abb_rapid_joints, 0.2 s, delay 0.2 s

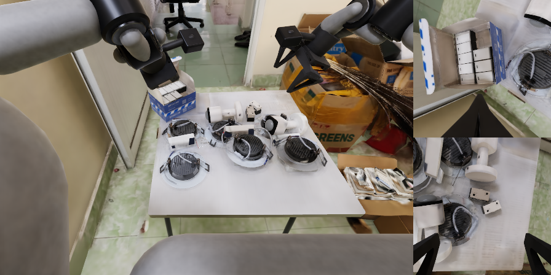R joints -42 56 -22 -114 2 18 -83, 554 -147 162, 14 46 -88, 94 21 26, 89. L joints -60 64 -46 -134 39 70 -12, 520 164 178, 61 -6 -79, -72 -45 -53, 0. Torso joints 240. Base. Camera 63 58 439, 69 0 -72, 0 -100 0
T_ROB_R: MoveAbsJ [-42.3,55.6,-22.2,-113.7,1.8,17.7,-82.6], vmax, fine, tool0;
T_ROB_R: g_MoveTo 88.9;
T_ROB_L: MoveAbsJ [-60.2,64.2,-46.0,-134.2,39.0,70.4,-11.7], vmax, fine, tool0;
T_ROB_L: g_MoveTo 0.0;
Set_torso [240.0];
Set_base [0.0,0.0,0.0];

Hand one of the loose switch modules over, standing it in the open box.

T_ROB_R: MoveAbsJ [-43.2,54.5,-23.3,-111.8,-0.7,17.2,-84.4], vmax, fine, tool0;
T_ROB_R: g_MoveTo 83.1;
T_ROB_L: MoveAbsJ [-60.4,62.8,-46.9,-133.4,37.3,71.6,-9.9], vmax, fine, tool0;
Set_base [3.3,0.5,0.0];
